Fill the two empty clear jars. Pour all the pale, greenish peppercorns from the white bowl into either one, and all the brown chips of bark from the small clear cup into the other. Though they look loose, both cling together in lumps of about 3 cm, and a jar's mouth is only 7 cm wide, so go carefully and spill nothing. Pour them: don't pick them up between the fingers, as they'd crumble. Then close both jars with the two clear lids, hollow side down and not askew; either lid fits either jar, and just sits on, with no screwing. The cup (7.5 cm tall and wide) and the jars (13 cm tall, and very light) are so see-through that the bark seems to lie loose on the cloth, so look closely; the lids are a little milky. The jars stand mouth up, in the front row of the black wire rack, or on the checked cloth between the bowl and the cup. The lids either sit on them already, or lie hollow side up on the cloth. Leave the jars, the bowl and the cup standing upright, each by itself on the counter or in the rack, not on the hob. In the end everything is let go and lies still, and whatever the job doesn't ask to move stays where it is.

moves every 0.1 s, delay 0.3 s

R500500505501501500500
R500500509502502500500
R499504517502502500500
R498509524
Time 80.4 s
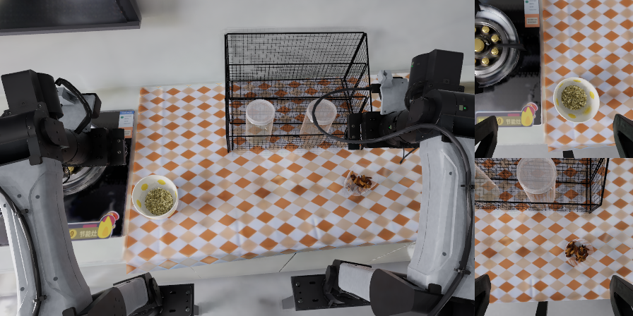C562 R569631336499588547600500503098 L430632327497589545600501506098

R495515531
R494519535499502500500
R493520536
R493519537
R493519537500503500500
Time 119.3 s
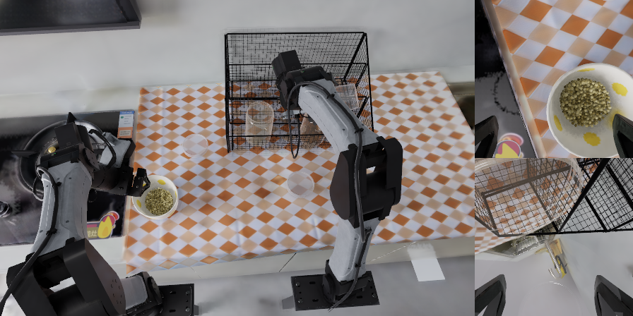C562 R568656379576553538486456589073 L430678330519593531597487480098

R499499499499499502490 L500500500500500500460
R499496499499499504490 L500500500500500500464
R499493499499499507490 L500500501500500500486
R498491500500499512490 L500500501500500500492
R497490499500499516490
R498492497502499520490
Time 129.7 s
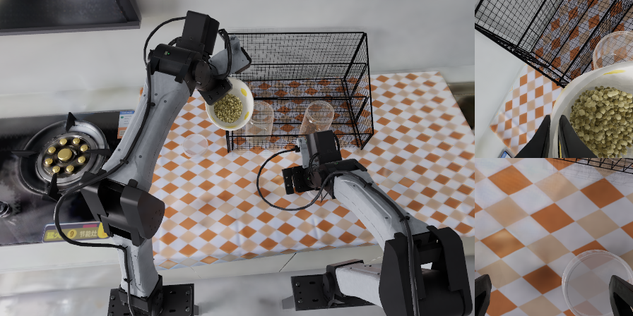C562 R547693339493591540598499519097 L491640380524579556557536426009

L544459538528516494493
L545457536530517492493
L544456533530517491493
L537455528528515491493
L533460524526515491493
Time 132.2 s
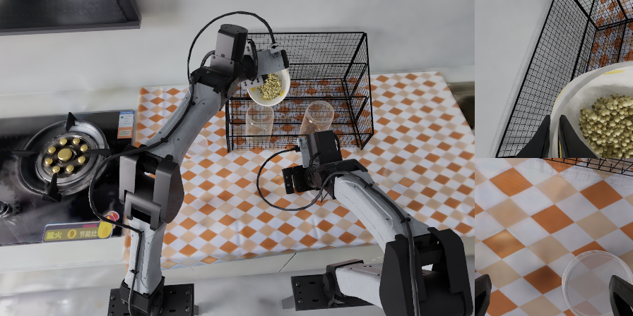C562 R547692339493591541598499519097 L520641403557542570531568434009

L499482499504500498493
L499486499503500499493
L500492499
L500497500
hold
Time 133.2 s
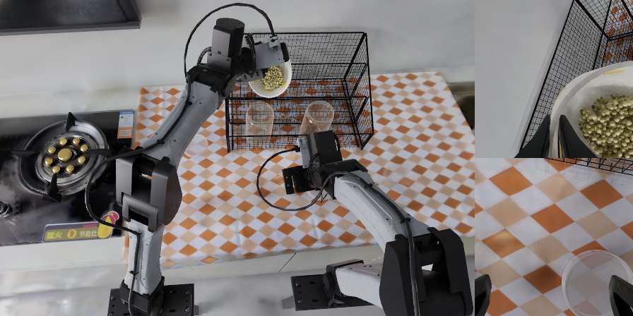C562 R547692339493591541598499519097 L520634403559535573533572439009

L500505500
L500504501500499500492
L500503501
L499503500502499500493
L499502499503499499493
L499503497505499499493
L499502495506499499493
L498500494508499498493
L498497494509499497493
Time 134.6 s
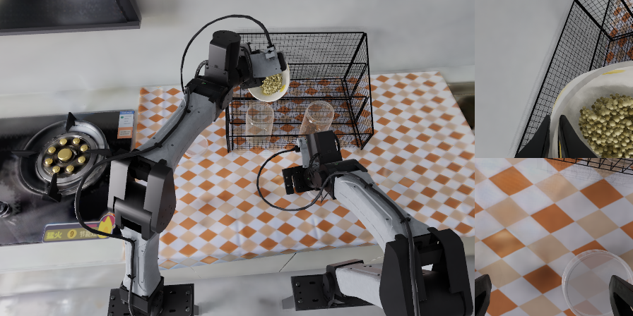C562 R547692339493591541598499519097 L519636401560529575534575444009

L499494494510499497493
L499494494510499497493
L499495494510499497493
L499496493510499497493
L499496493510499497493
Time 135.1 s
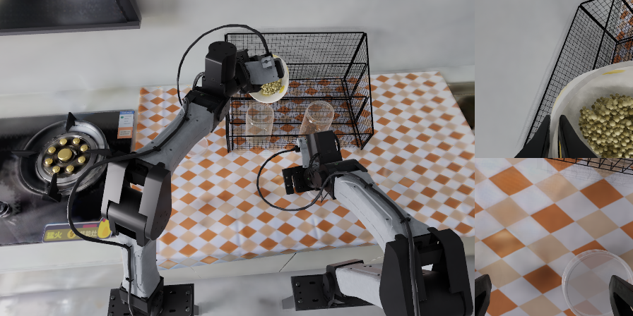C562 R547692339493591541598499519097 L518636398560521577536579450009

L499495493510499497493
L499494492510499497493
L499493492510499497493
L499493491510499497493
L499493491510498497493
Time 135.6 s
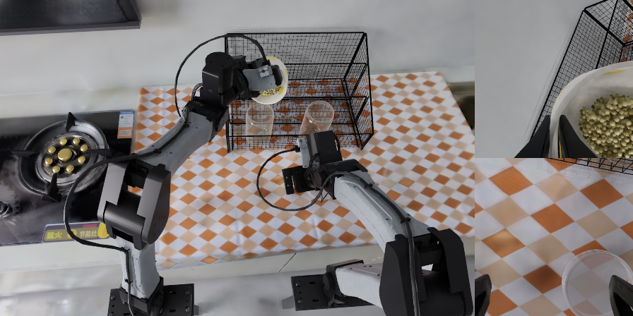C562 R547692339493591541598499519097 L517637397561513578538582457009

L499494491509498497493
L499494491509499497493
L499494491509499497493
L498495491509499497493
L498496491509498497493
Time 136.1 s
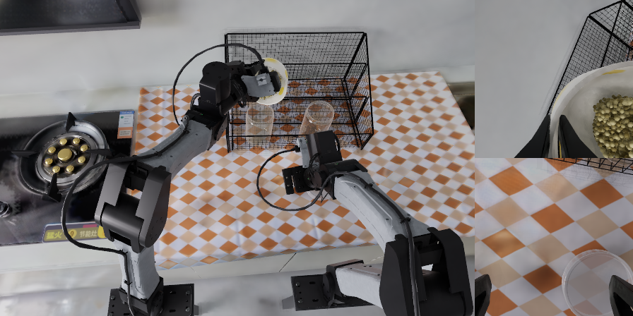C562 R547692339493591541598499519097 L517637394561505579539584463009

L498496490509498497493
L498497490509499497493
L498498490508499497493
L498499490508499497493
L498500489508498497493
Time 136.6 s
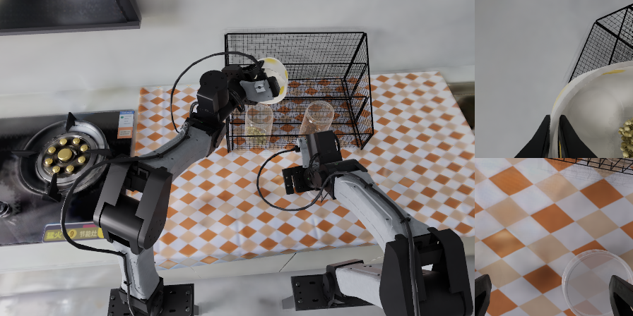C562 R547692339493591541598499519097 L516635392562497579542586471009

L498501489508499498493
L498500489508499498493
L497500489508498497493
L497501489507498497493
L498502489507499497493
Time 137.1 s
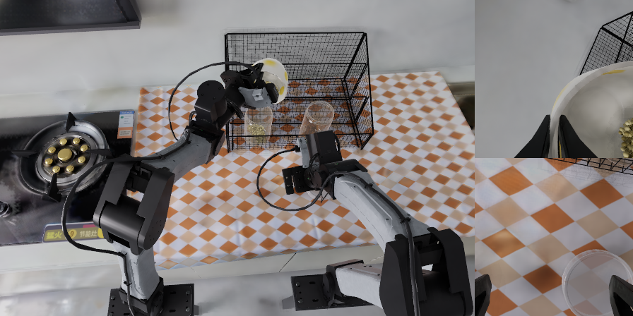C562 R547692339493591541598499519097 L515635389562489578544587478009

L498503489507499498493
L497504489507498498493
L497508489506498498493
L498510489506499498493
L498511489506499498493
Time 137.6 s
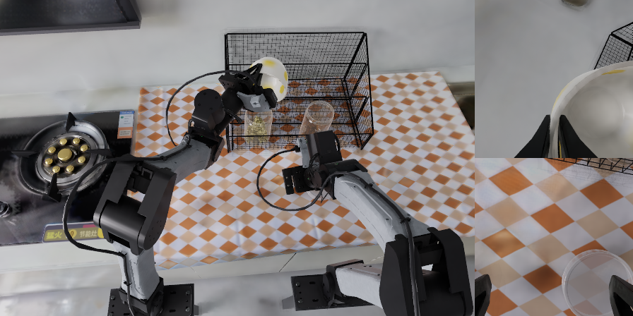C562 R547692339493591541598499519097 L514632387561479576547587486009

L498512490507499498493
L499516490506499498493
L499519491506499498493
L501524494503499499493
L501531496501499500493
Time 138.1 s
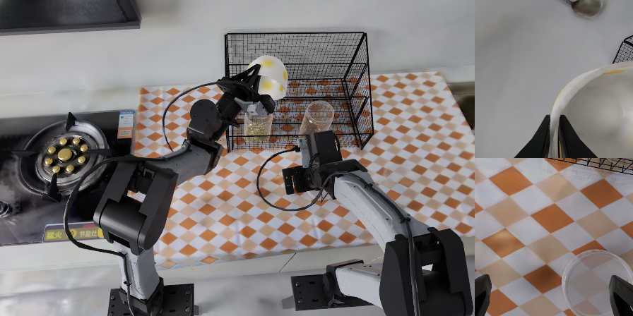C562 R547692339493591541598499519097 L513629383560468573550587497009

L502535497500499501493
L502537498
L503536500497499501493
L503533502495499502493
L503532503494499502493
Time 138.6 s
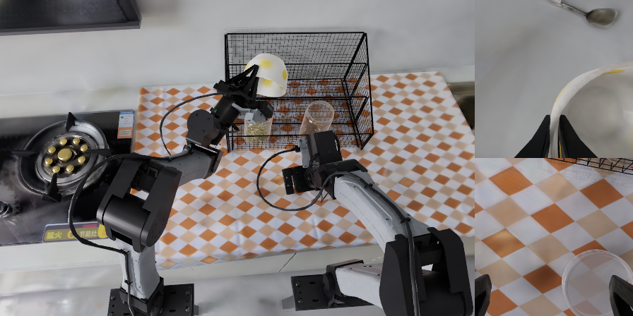C562 R547692339493591541598499519097 L512626379558458569553584507009

L503533504493499502493
L504534504493499502493
L503531505493499502493
L502522505495499502493
L499508503
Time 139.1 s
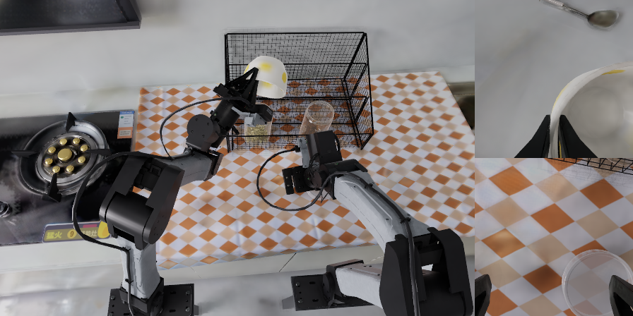C562 R547692339493591541598499519097 L512628378558456568554584508009

L497499502
L498498502
L498498501
L499498501
L499498500
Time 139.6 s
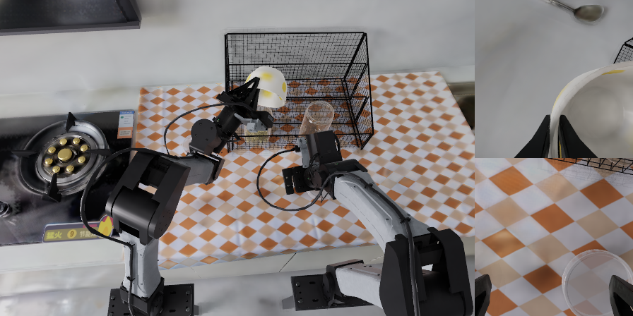C562 R547692339493591541598499519097 L513635379559461571552585504009

hold
L499498500
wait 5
L501498500499500500493
L501498501
L501495503497500500493
L500490504496499500493
L499483507494499499493
L497473510492498498493
L495466509489496496493
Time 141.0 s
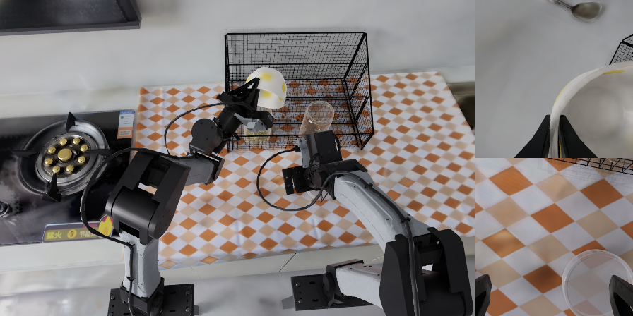C562 R547692339493591541598499519097 L513637380559464572551586501009

L493466508486495495493
L490474504482493493493
L490484500479493492493
L488495495476493492493
L486500491475493491493
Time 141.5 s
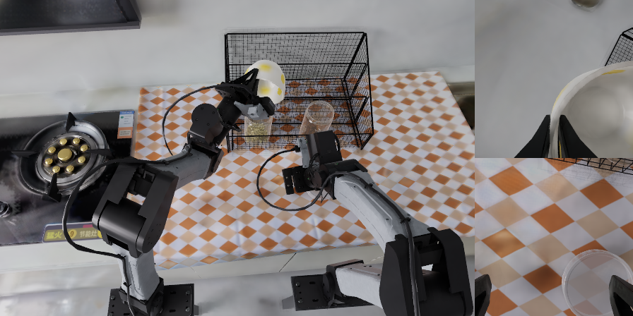C562 R547692339493591541598499519098 L511631383556473579551586493009

L480506487475492491493
L474512483475492491493
L472521480476493492493
L471527480476493493493
L471530480477494493493
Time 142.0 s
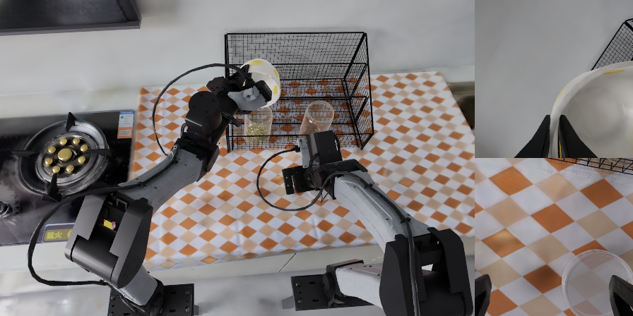C562 R547692339493591541598499519098 L506627380545491589559577478009

L469529480478494493493
L469527479480494493493
L470526478481494493493
L472526478482495493493
L472527478482495493493
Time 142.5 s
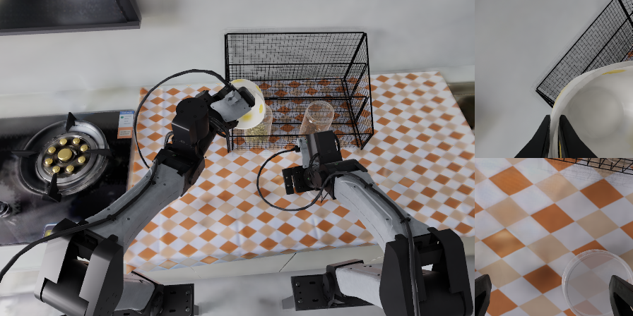C562 R547692339493591541598499519098 L495635372537512592566566464009

L471530477481496493493
L470532476481496493493
L482525481486499493493
L484526481486499493493
L483527479485499493492
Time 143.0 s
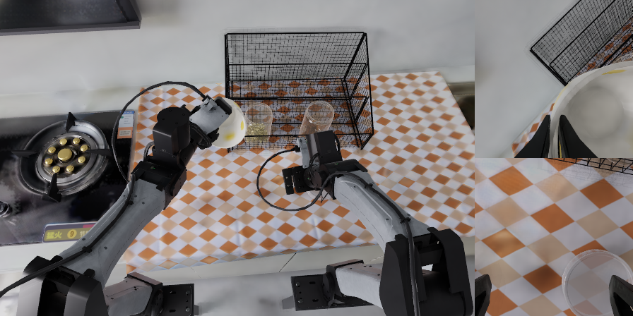C562 R547692339493591541598499519098 L483642365530527592572556460009

L483525479486500493493
L478525478485498494493
L478527477484498493493
L483526479485499494493
L481529477484499493493
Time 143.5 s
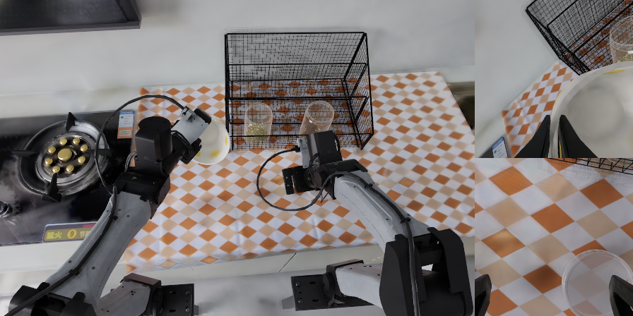C562 R547692339493591541598499519098 L470651358524542588578545457009

L481531475483499493493
L478533473482498493493
L479533473482498493493
L481533473481498492492
L482534473481499492493
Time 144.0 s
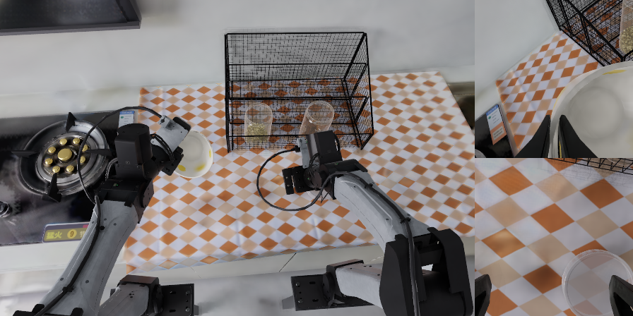C562 R547692339493591541598499519098 L458658351519554582583536457009

R503499502501504500500 L482534472480498492493
R506499504502508500500 L482534472479498491493
R510498503503514499500 L483536471477497490493
R514498503505518499500 L482536472476496489493
R517497502506522499500 L484531474475495488493
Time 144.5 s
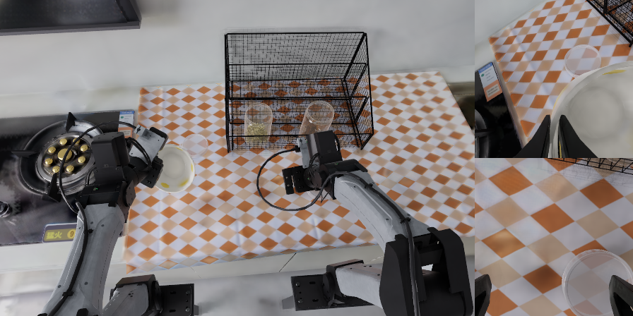C562 R547692339493591541598500518098 L445667344513567573589524461009

R518497503508524499500 L485525476476494488493
R519496503509526499500 L490519479476493487493
R520496503509527499500 L494518479476493486493
R521496503509527499500 L500518482477494486492
R521495504510527498500 L502518484479494487493
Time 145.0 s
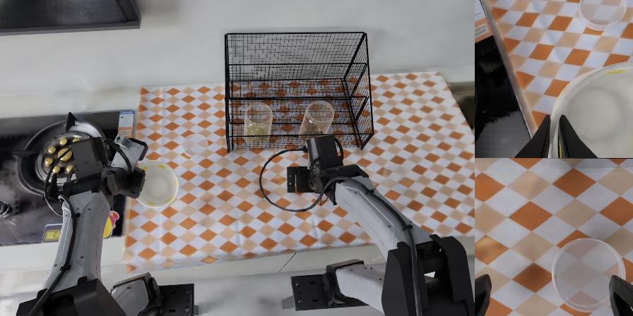C562 R551693338502590544600499498098 L433679336510584554595509469009

R521496503509527498500 L505522486483496489493
R519496502509525498500 L507523487486497490493
R517495503508521498500 L508520487489497491493
R513496502507516498500 L509519487490498492493
R510496503505511498500 L509518487492498492493
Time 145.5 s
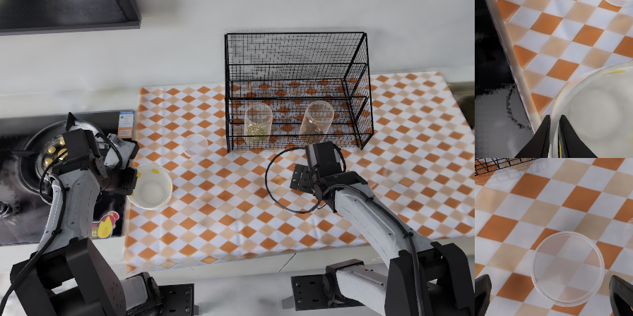C562 R557693337517587547595499469098 L429684334513591539597497475009

R508497503504508498500 L509520487492499493493
R507497503504507498500 L510522486492499492493
R507498502504506498500 L511522485491499492493
R506498502503506498500 L511522485492499492493
R506498502503505498500 L511520485492499492493
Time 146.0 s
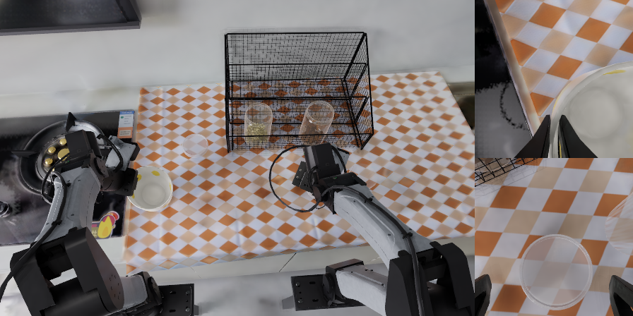C562 R560692336524585548590500456098 L428687334513592536597495477009

R505497503503504498500 L511517486492499493493
R505497503503503498500 L510514486492499493493
R504497503502503498500 L510512486493499493493
R504498503502502498500 L511512485492499492493
R503498503502502498500 L511512485492499492493
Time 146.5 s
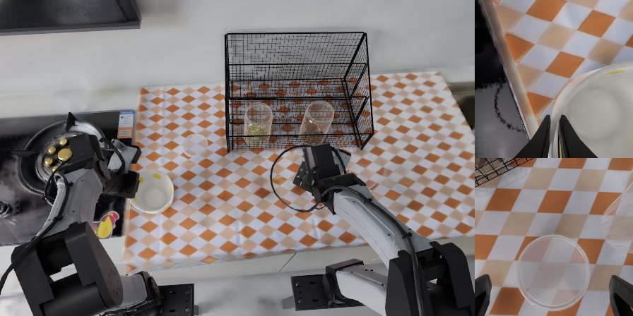C562 R560693336525584548588500452098 L428690334513593535597495477009

R502498503 L511511486492499493493
R501499502 L510508488494500493493
L508503493497500495493
L506502496498500497493
L504500498
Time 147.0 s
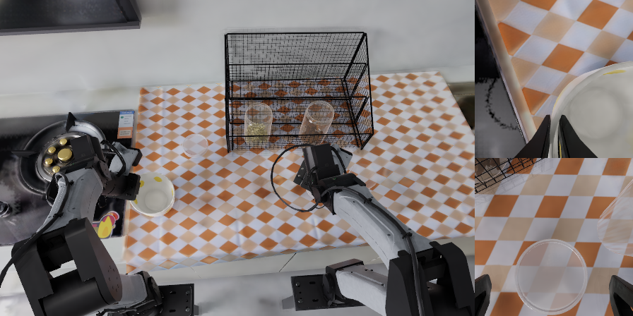C562 R561692337528583549587500450098 L429693332515594531597491478009

hold
hold
hold
hold
hold
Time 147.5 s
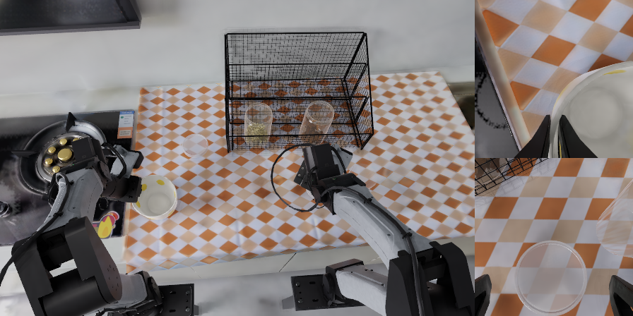C562 R561692337528582549587500450098 L431694330519594529597487479009

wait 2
L499499501501500500540
L499500501501500500540
L499500501501500501540
L498500501500500502540
L497500500500500502540
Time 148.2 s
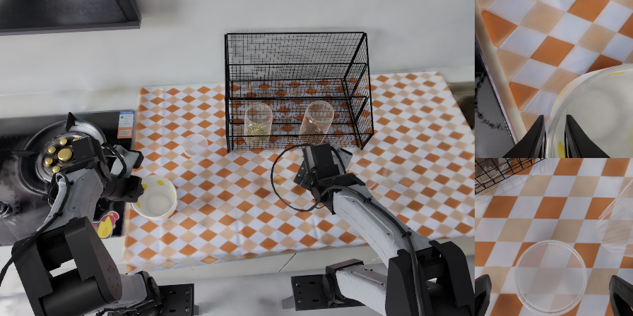C562 R561692337528583549587499450098 L431693330520594529597486479033

L497500500500500502527
L497500500500500502510
L497500500
L497500500
L498500500
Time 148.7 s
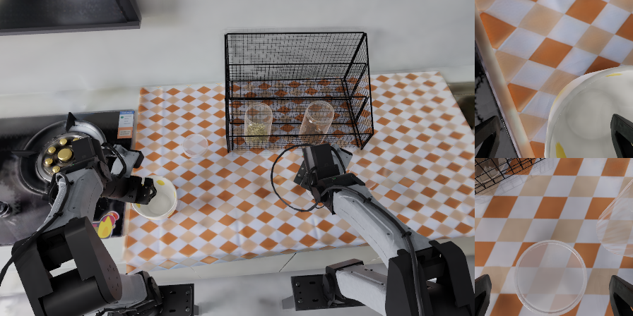C562 R561692337528583549587499450098 L431693330520593529597486479096

L498500500
R499500505502500501500 L500498496498500500500
R498501509505500501500 L503495492496501498500
R498510510505500501500 L502485493497500498500
R498518508504500501500 L501475496498499499500
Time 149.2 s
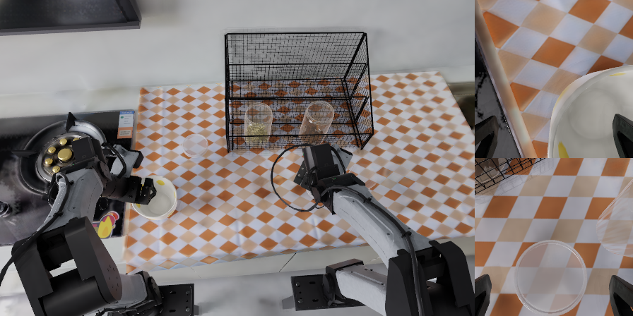C562 R561692337528583549587499450098 L431693330519594529597487479098

R501532497499500500500 L500465507502498501500
R502538490496500499500 L501462514504496502500
R502527492 L506472520503496502500
R501513497 L514482523503496502500
R500502501 L521494527502496501500
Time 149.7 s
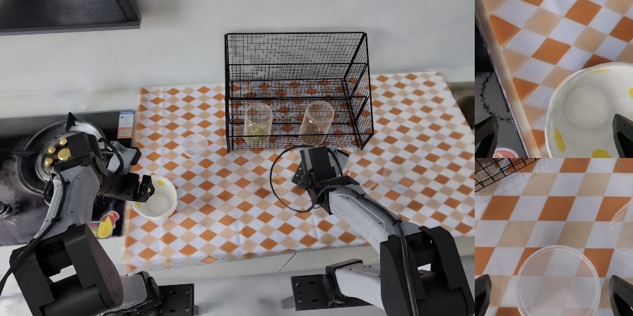C562 R561698339528582550587500450098 L431687330518594529597487480098

L524503530501496501500
R501502498 L524507536502496502500
R501503497 L523508539503496502500
R501503497 L523506540504495502500
R501502497 L523505541505495502500
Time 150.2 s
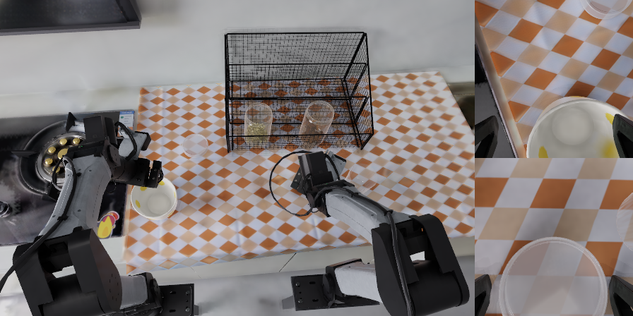C562 R561703338528583549587500450098 L438683339515593532598491480098

L523505542505495503500
L524506542505496503500
L524506541505496503500
L524507541505496502500
L523506539504496502500
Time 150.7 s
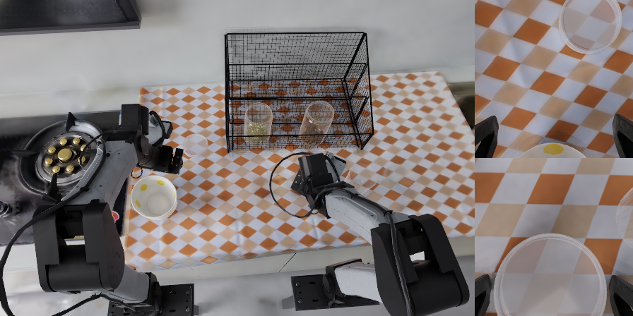C562 R561704337528583548587499450098 L449687350512593534598494481098

L520506535504496502500
L517505530504496502500
L509503521503496501500
L508503518502497501500
L508503517
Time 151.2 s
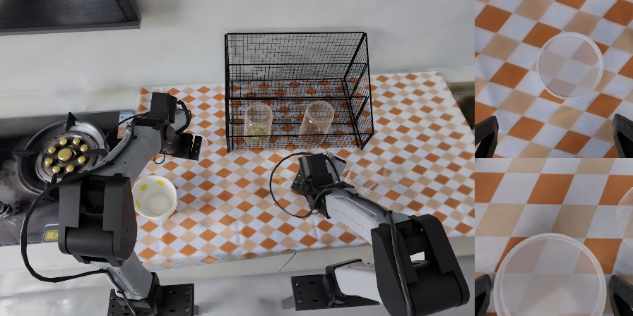C562 R561703337528583548587499450098 L460690362510592537598497481098

L510504517501500501500
L511505515
L509505513
L508504513
L509504513501500500500
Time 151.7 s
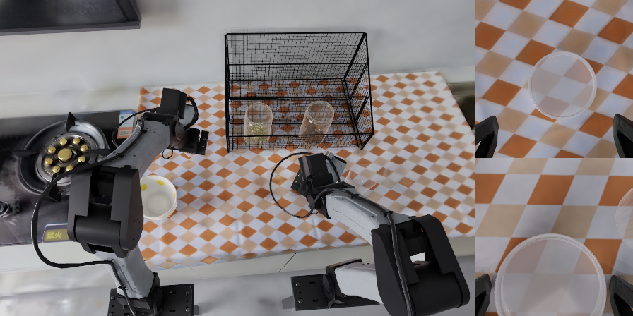C562 R561703337528583549587499450098 L463691367508592538598499482098

L509504513
L507504510
L505503509
L503503508
L502503508
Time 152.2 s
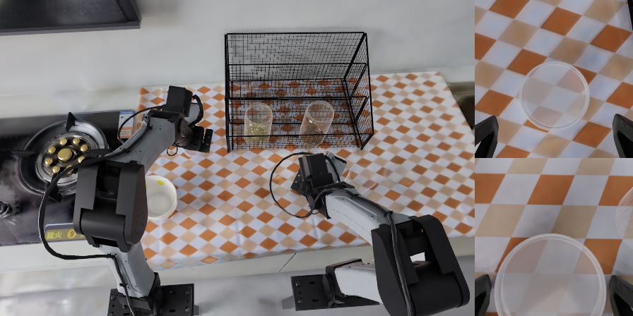C562 R561703337528583549587499450098 L466692369508592538598499481098

L502503508
L502503508
L502502506
L502501504
L501499502
hold
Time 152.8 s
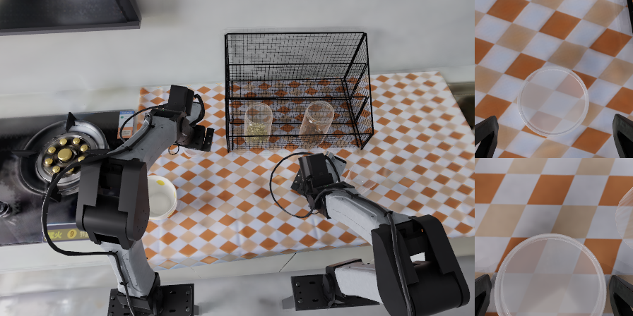C562 R561703337528583549587499450098 L466693371508592539598499481098

hold
hold
hold
R500500500500500500460
R500500500500500500460
R500500500500500500460
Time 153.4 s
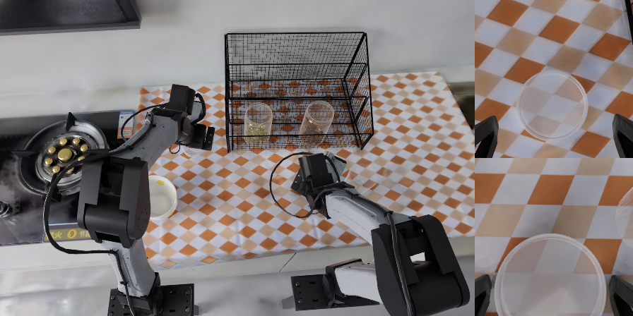C562 R561703337528583549587499450098 L467692371508592539598499482098

R500500500500500500460
R500500500500500500460
R501500496498500499490
R502499492496500499490
R503491492495500498490
